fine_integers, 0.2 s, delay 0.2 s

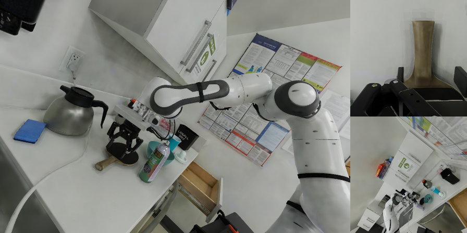R 527 382 56, -13 16 -98, 78 63 0, 67. Camera 73 659 381, 70 -70 -15, -54 -65 53
52667,38200,5586,-12773,-26662,-1275,6667

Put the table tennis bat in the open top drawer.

51892,38676,1402,-12682,-26757,-1261,6631
